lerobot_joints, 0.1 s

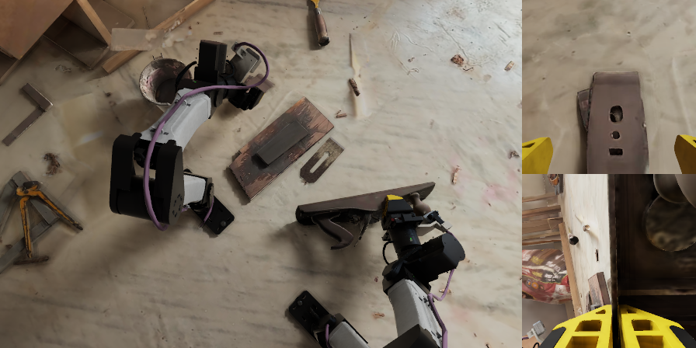R joints -1 89 26 28 -44 62, 342 -123 79, 61 68 -41, -24 -33 -91, 4. L joints 33 75 38 -14 19 22, 306 365 92, 68 6 -73, 7 -100 -1, 81. Camera 36 35 820, 16 16 -97, 71 -71 0
{"right_j1.pos": -1.1, "right_j2.pos": 88.7, "right_j3.pos": 26.1, "right_j4.pos": 28.4, "right_j5.pos": -43.6, "right_j6.pos": 62.3, "right_grip.pos": 4, "left_j1.pos": 33.2, "left_j2.pos": 75.0, "left_j3.pos": 38.4, "left_j4.pos": -13.9, "left_j5.pos": 18.8, "left_j6.pos": 22.1, "left_grip.pos": 86}

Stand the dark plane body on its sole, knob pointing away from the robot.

{"right_j1.pos": 0.7, "right_j2.pos": 84.0, "right_j3.pos": 42.3, "right_j4.pos": -6.7, "right_j5.pos": -42.2, "right_j6.pos": 49.9, "right_grip.pos": 0, "left_j1.pos": 33.2, "left_j2.pos": 75.0, "left_j3.pos": 38.4, "left_j4.pos": -13.9, "left_j5.pos": 18.8, "left_j6.pos": 22.1, "left_grip.pos": 86}
